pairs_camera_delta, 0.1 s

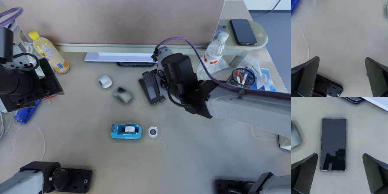R 55 -57 550, -34 -39 86, 89 -41 17, 86. L -314 -1 429, -20 0 98, 90 -40 18, 87. Camera 554, -3 -46 -89

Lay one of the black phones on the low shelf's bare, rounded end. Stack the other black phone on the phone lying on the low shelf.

R: position x=-12 y=+9 z=+24 rotation rx=-0.4 ry=+0.6 rz=+1.0 grip=+1 | L: rotation rx=+0.1 ry=+0.0 rz=+0.0
